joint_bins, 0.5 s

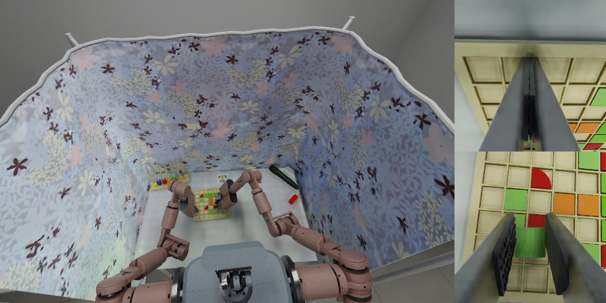R joints -49 112 85 -61 17 95 -75, 484 56 54, 0 51 -86, 100 7 4, 22. L joints -122 -108 111 -88 -8 118 -121, 476 190 21, 1 -21 -98, 100 0 1, 0. Camera -78 10 1220, 64 -4 -77, -9 -100 -3

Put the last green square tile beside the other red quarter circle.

126 136 102 151 145 80 156 36 128 128 128 128 128 128 128 0
